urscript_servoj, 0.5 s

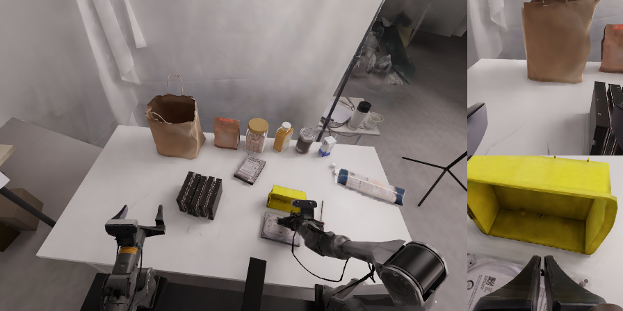R joints 53 86 -18 59 -22 -27, 273 -191 66, 69 10 -72, 5 -99 -10, 3. L joints 5 1 -3 4 15 -3, 184 325 205, 98 11 -15, 11 -99 -5, 100. Camera -117 25 871, 64 3 -77, 8 -100 2
servoj([0.9225, 1.5044, -0.3077, 1.0382, -0.3921, -0.4789]) # right
rq_move(248) # right
servoj([0.0789, 0.0243, -0.0599, 0.0628, 0.2592, -0.0475]) # left
rq_move(0) # left

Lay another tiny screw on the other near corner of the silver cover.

servoj([0.6980, 1.3265, -0.3863, 0.0895, 0.4345, -0.1454]) # right
rq_move(255) # right
